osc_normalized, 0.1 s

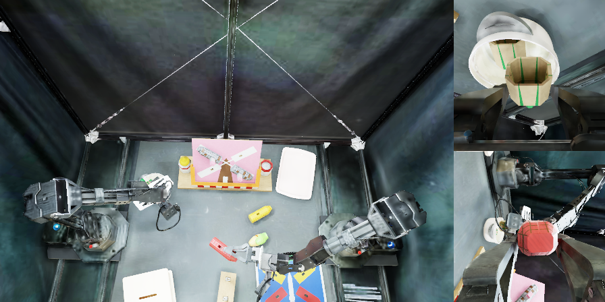R -77 -10 235, 12 98 -16, -1 17 99, 38. L 168 293 87, 35 32 -88, -69 72 -1, 46. Camera -217 18 1244, 43 -2 -90, 2 -100 3

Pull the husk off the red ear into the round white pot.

[0.000, 0.000, 0.000, 0.000, 0.000, 0.000, 1.00, -0.001, 0.002, 0.003, 0.000, 0.000, 0.000, 0.79]
